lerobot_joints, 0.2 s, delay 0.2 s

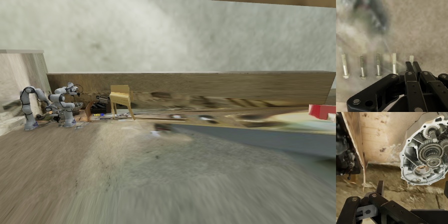R joints -3 -63 -8 -160 -4 127 -8, 352 -363 418, 51 -1 -86, 1 100 -1, 88. L joints -60 8 -14 -160 4 167 -78, 95 -55 27, -2 0 -100, 1 100 0, 5. Camera -2819 -1555 1229, 92 -17 -36, -19 -98 0
{"right_j1.pos": -2.9, "right_j2.pos": -63.5, "right_j3.pos": -8.2, "right_j4.pos": -159.7, "right_j5.pos": -3.7, "right_j6.pos": 127.0, "right_j7.pos": -7.9, "right_grip.pos": 100, "left_j1.pos": -59.7, "left_j2.pos": 8.1, "left_j3.pos": -13.7, "left_j4.pos": -159.9, "left_j5.pos": 4.4, "left_j6.pos": 167.1, "left_j7.pos": -77.9, "left_grip.pos": 6}

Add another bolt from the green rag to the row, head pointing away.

{"right_j1.pos": -2.9, "right_j2.pos": -63.5, "right_j3.pos": -8.2, "right_j4.pos": -159.7, "right_j5.pos": -3.7, "right_j6.pos": 127.0, "right_j7.pos": -7.9, "right_grip.pos": 100, "left_j1.pos": -62.9, "left_j2.pos": 10.1, "left_j3.pos": -9.7, "left_j4.pos": -159.5, "left_j5.pos": 9.6, "left_j6.pos": 168.8, "left_j7.pos": -83.1, "left_grip.pos": 0}
